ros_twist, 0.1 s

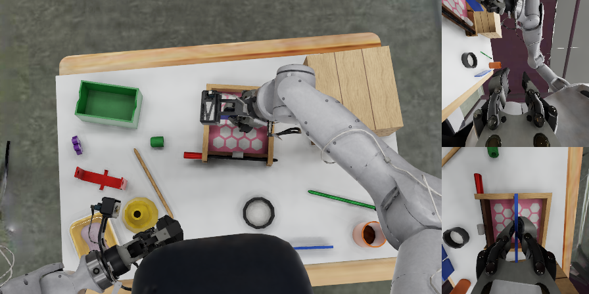R 469 -58 85, 7 46 -89, 99 -13 1, 6. L 225 77 218, 42 -91 0, 0 0 100, 25. Camera 186 -9 1345, 17 -1 -99, -8 -100 0

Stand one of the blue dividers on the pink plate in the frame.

right_twist: {linear: {x: 0.001, y: 0.004, z: -0.021}, angular: {x: 0.00, y: 0.00, z: 0.00}}
right_gripper: {position: 0.000}
left_twist: {linear: {x: 0.000, y: 0.000, z: 0.000}, angular: {x: 0.00, y: 0.00, z: 0.00}}
left_gripper: {position: 0.025}
